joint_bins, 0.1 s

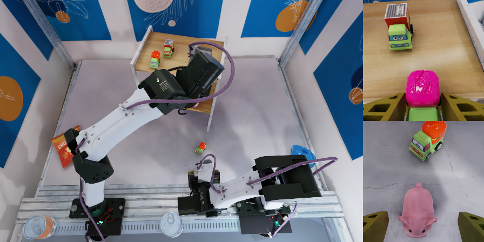R joints 92 95 35 -33 52 90, 120 -91 30, 78 2 -62, 5 -100 3, 64. L joints -60 112 132 -63 -38 -26, 327 -63 366, 81 -21 -54, -28 -96 -5, 30. Camera -110 -11 850, 50 0 -87, -2 -100 -1

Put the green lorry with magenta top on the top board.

127 128 127 132 128 126 175 129 129 128 129 129 129 67
